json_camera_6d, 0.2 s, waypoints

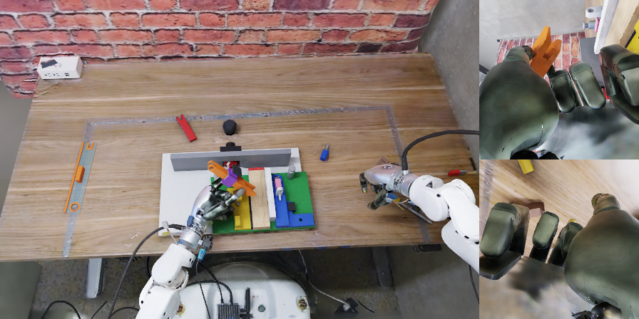R 357 109 1092, -30 58 76, 4 80 -60, 36, tips 40 -138 241, 42 -185 242, 32 -140 150, 53 -143 142, 67 -149 120. L 4 72 1046, 85 -46 -25, -4 -54 84, 27, tips -6 149 237, -7 190 237, 4 149 142, 22 154 132, 41 162 118. Camera 1123, 0 -48 -88
{"right": {"position": [0.357, 0.109, 1.092], "rotation": [0.953, 0.151, 0.263, 0.038, 0.800, -0.599], "gripper": 0.036, "thumb": [0.040, -0.138, 0.241], "index": [0.042, -0.185, 0.242], "middle": [0.032, -0.140, 0.150], "ring": [0.053, -0.143, 0.142], "little": [0.067, -0.149, 0.120]}, "left": {"position": [0.004, 0.072, 1.046], "rotation": [0.519, 0.707, 0.479, -0.043, -0.538, 0.842], "gripper": 0.027, "thumb": [-0.006, 0.149, 0.237], "index": [-0.007, 0.190, 0.237], "middle": [0.004, 0.149, 0.142], "ring": [0.022, 0.154, 0.132], "little": [0.041, 0.162, 0.118]}}

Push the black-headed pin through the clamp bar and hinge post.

{"right": {"position": [0.388, 0.114, 1.098], "rotation": [0.977, 0.084, 0.195, 0.045, 0.815, -0.577], "gripper": 0.034, "thumb": [0.040, -0.138, 0.241], "index": [0.042, -0.185, 0.242], "middle": [0.032, -0.140, 0.150], "ring": [0.053, -0.143, 0.142], "little": [0.067, -0.149, 0.120]}, "left": {"position": [0.004, 0.072, 1.046], "rotation": [0.518, 0.708, 0.480, -0.042, -0.539, 0.841], "gripper": 0.000, "thumb": [-0.006, 0.148, 0.237], "index": [-0.007, 0.189, 0.237], "middle": [0.004, 0.149, 0.142], "ring": [0.022, 0.153, 0.132], "little": [0.041, 0.162, 0.118]}}
